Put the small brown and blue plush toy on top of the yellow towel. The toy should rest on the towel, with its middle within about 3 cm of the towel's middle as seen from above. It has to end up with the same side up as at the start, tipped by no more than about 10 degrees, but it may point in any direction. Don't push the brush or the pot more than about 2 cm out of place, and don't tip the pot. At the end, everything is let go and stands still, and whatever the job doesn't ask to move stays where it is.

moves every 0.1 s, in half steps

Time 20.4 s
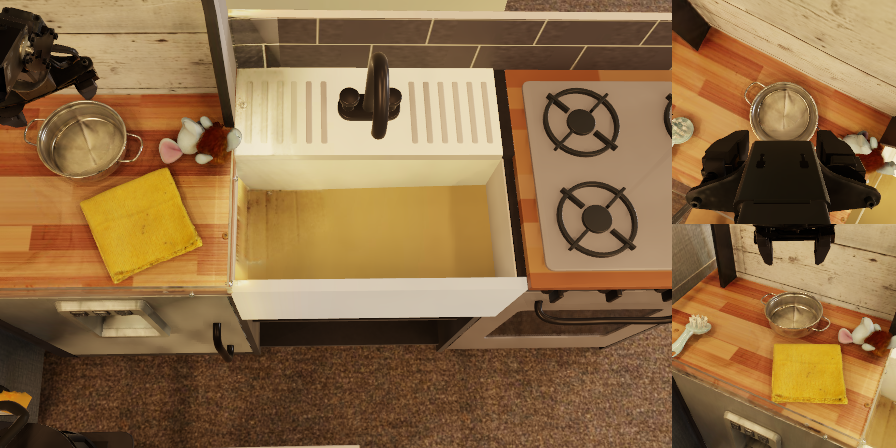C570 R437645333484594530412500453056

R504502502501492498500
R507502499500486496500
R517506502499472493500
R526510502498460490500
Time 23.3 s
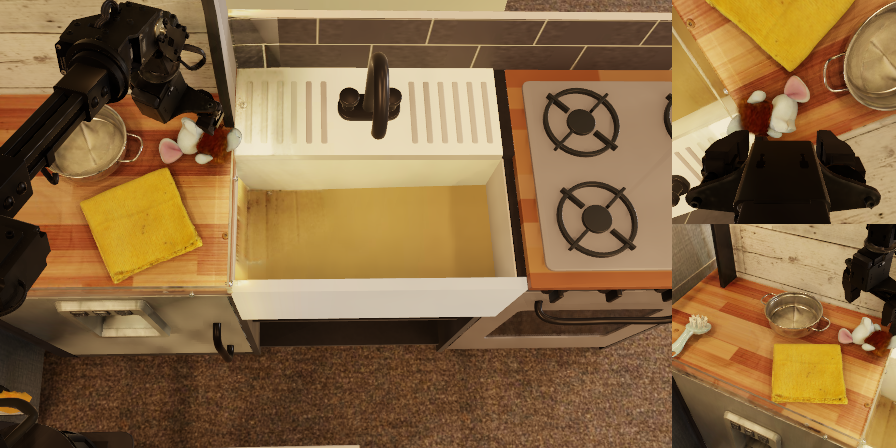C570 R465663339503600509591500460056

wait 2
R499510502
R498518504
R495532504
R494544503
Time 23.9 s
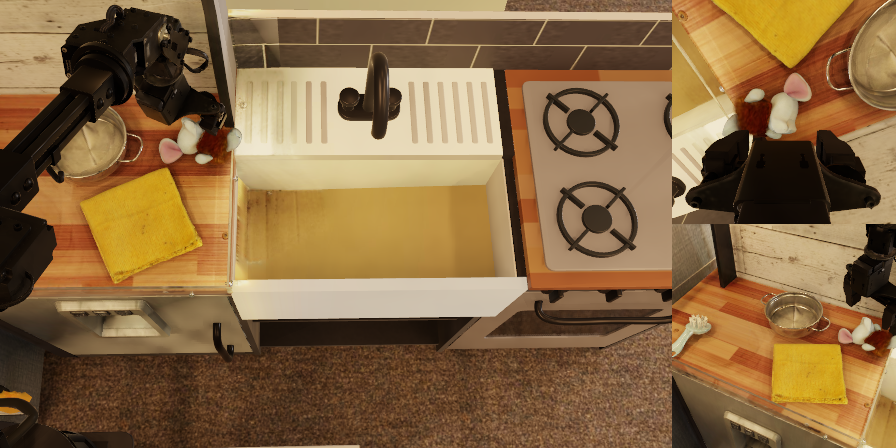C570 R465667341504599511592501460056

R495540502
R496534500
R496520500498500499460
R496508498500500500460
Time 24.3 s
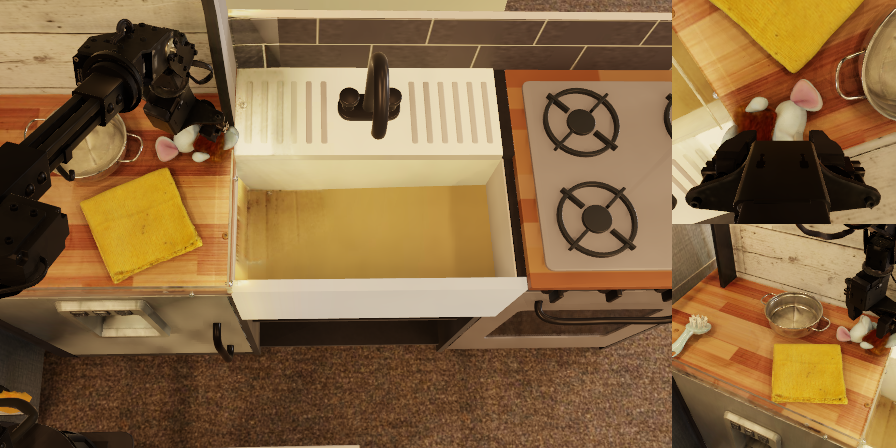C570 R466672341505599510592500460033

R495504497499500502460
R495504497499502502477
R494502499499502502484
R494502499499500502484
R496502500500500500484
R498472499
R498442499
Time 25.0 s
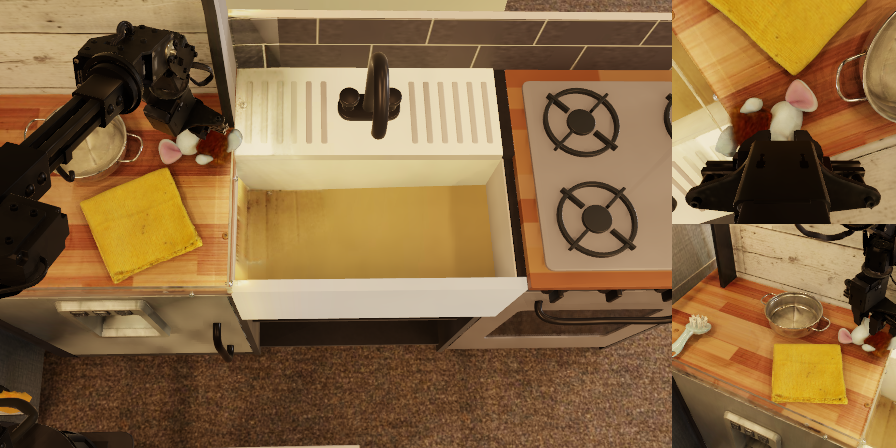C570 R465671340504600509592499461018

R501424503
R500416500
R502440508
R503470506
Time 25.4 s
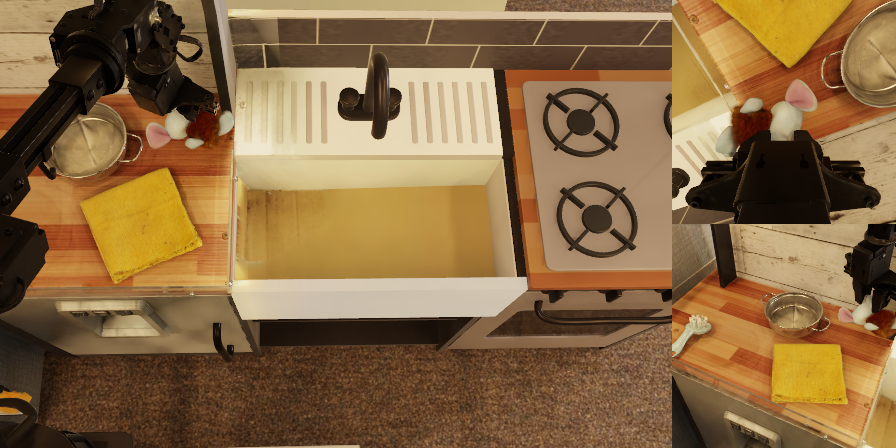C570 R464661340505600508592499461018

R502490501
R502492501
R502494501
R502494501
R502496501
hold
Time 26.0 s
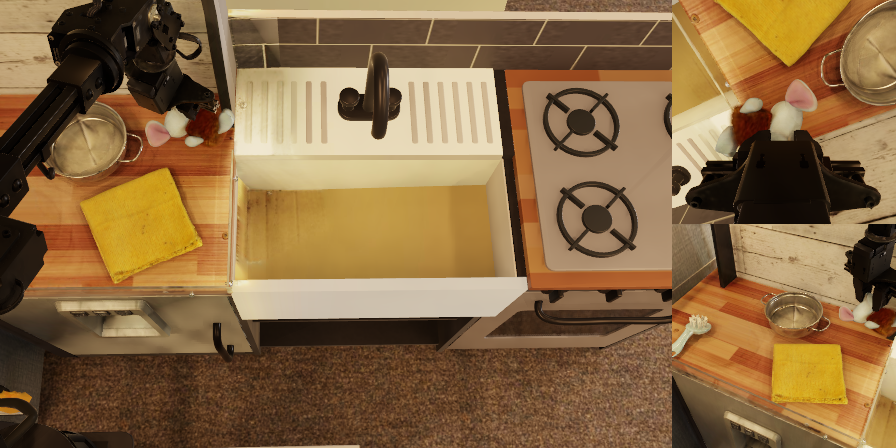C570 R464660340505600508592499461018

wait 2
R488498480
R476496460
R452492424
R434494403
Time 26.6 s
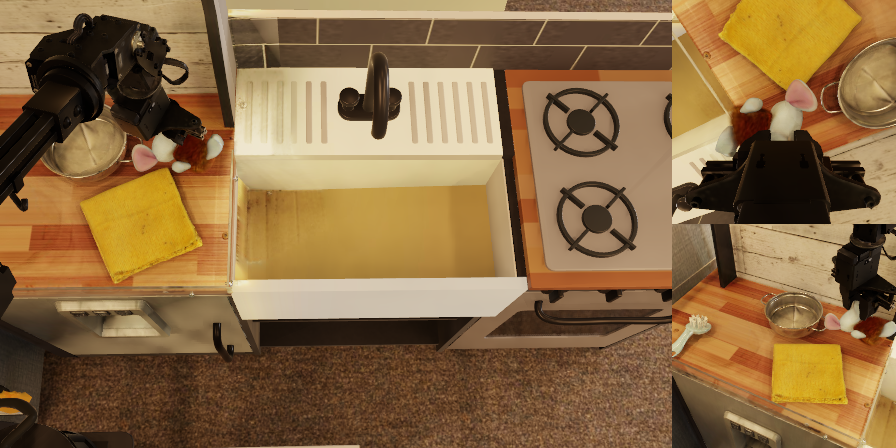C570 R460659329505600507591499458018

R430518402
R434542415
R459560449
R481560481
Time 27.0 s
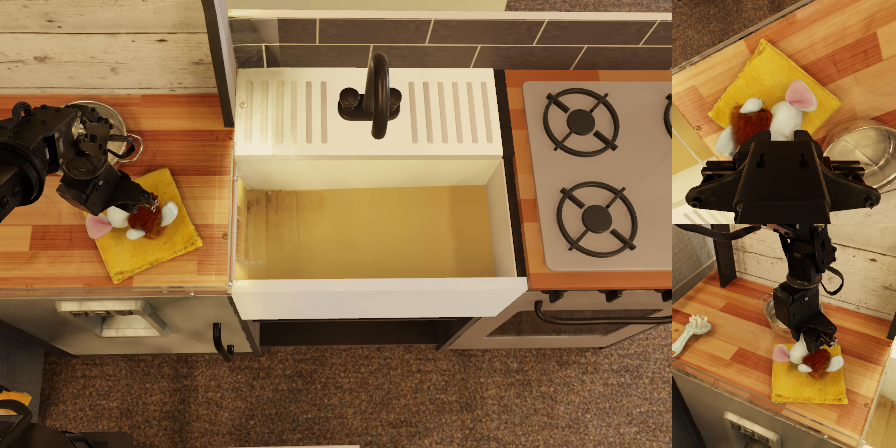C570 R451665316504599510591500459018

R495540497
R496524495
R496514495496498500533
R494508499498498499533
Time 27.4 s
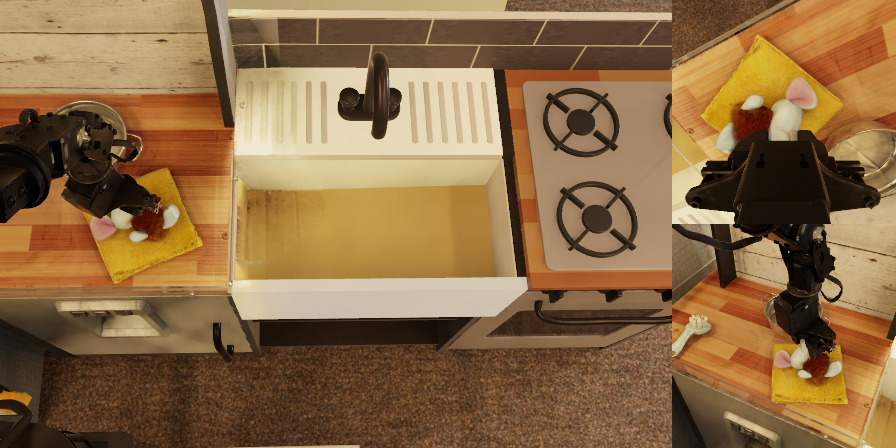C570 R451668317504599510591500459033

R495508497498498499525
R495508497497498501506
R495508497
R496506498
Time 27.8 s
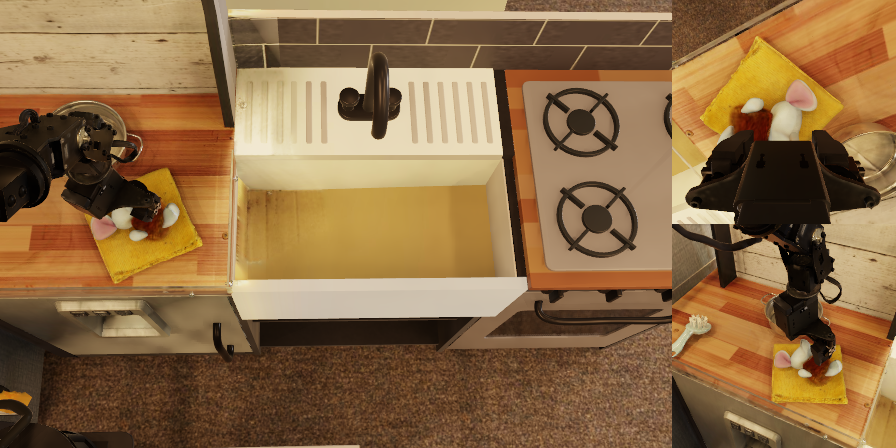C570 R450669316504599510591500459048

R498504499
hold
hold
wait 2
R499466497500500500508
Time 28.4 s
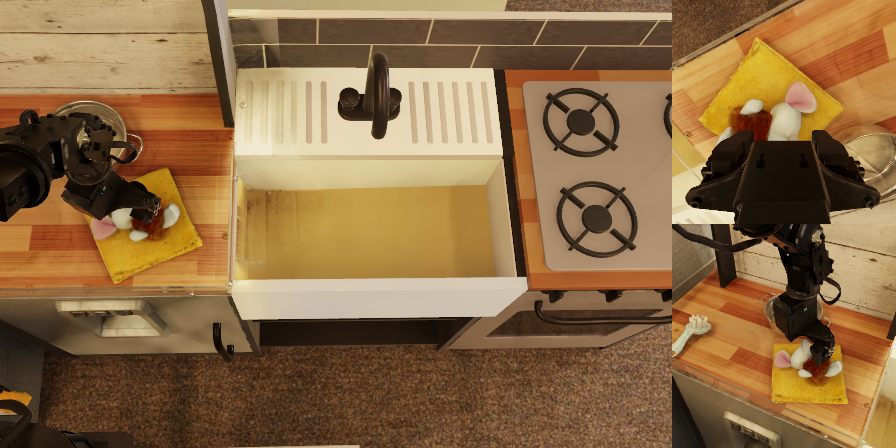C570 R450669316504600509591500459050

R497436496500500500508
R497418496503500499505
R498408504505500498500
R499438506
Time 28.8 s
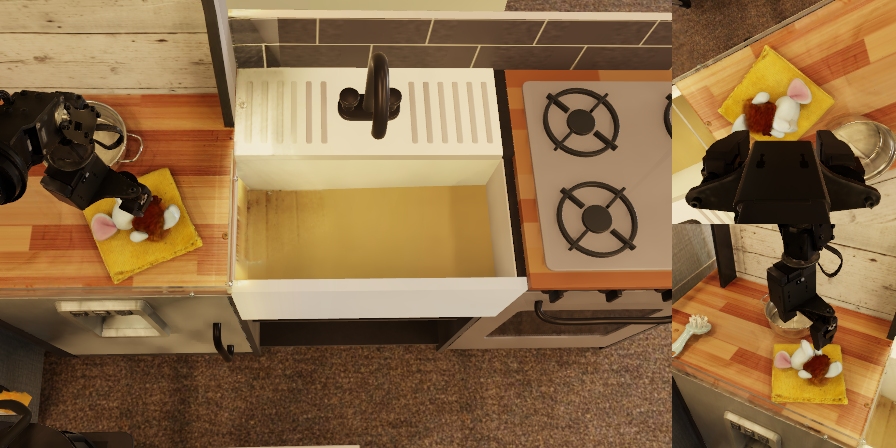C570 R450657314504600507591499459055

R499472506
R499490502
R499492502
R499492502
R500492500
R499492502
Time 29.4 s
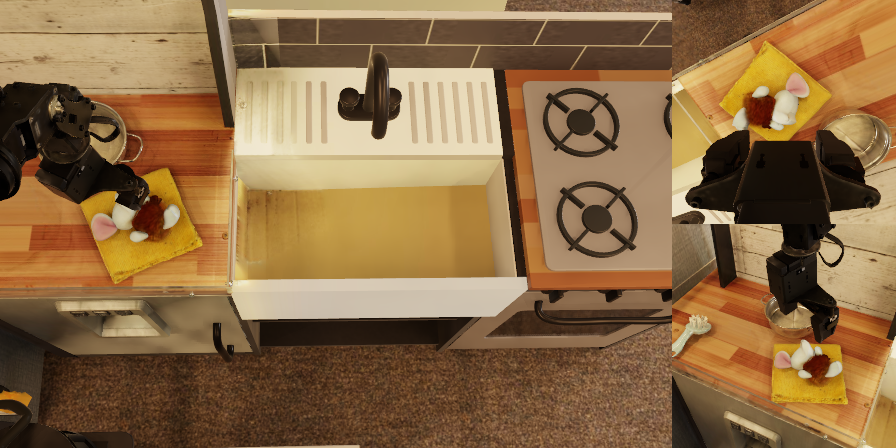C570 R450655315505600508591499459055

R501494503
hold
hold
hold
